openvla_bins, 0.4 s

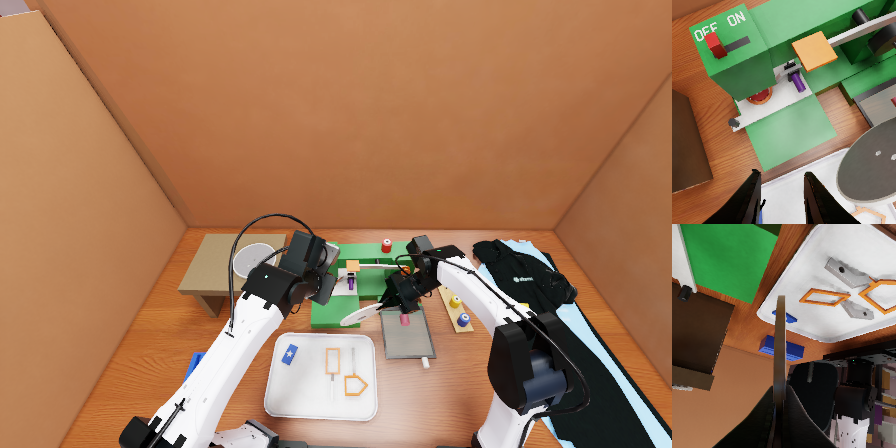R 119 225 726, -71 58 41, 36 79 -50, 5. L -36 143 665, 24 17 96, 90 34 -29, 25. Camera 863, -3 -70 -71

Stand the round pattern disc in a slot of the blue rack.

94 140 128 136 110 116 0 112 150 106 133 133 145 108
